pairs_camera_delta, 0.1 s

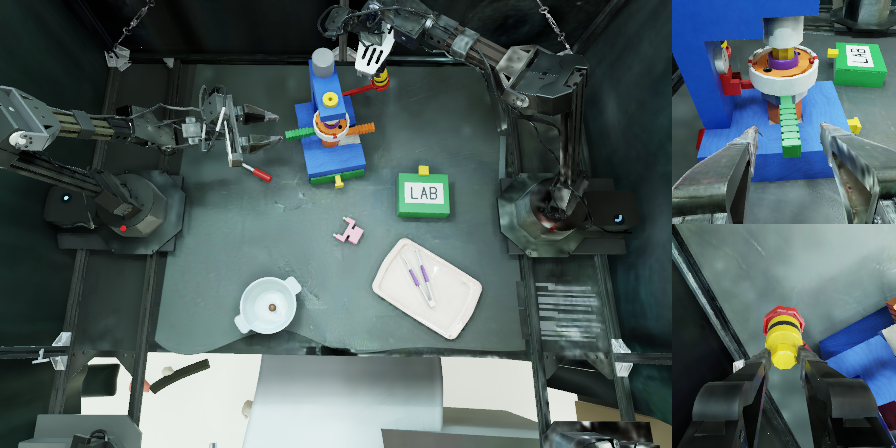R 97 -354 978, 5 18 98, -40 91 -15, 20. L -130 -203 922, 96 -13 26, 20 94 -26, 40. Camera 983, 1 -27 -96

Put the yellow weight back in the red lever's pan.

R: position x=-5 y=-1 z=+1 rotation rx=+1.5 ry=+1.5 rz=-0.3 grip=-20 | L: position x=+0 y=+0 z=+0 grip=+1
